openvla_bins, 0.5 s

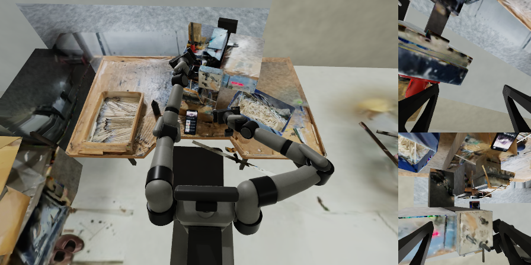R 125 -116 1077, -17 -46 87, -98 17 -10, 89. L -96 -426 1140, -15 -69 71, -85 45 26, 89. Camera 1192, -1 -52 -86

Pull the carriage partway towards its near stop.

128 128 128 128 128 128 252 131 140 147 125 127 130 254
